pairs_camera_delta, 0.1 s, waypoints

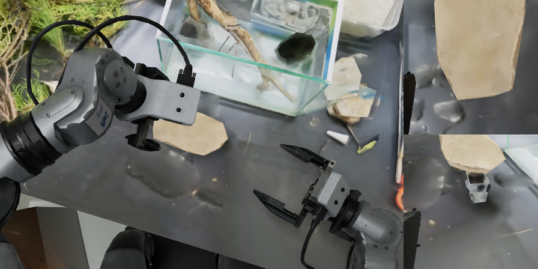R 112 58 648, -85 -48 23, 52 -83 19, 79. L -59 -23 625, 35 26 90, -21 96 -20, 79. Camera 713, 6 -18 -98

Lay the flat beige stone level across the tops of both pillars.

R: position x=-1 y=+0 z=+0 rotation rx=-0.2 ry=+0.5 rz=-0.2 grip=+1 | L: position x=-7 y=-4 z=-9 rotation rx=-0.2 ry=+0.4 rz=+0.1 grip=+1
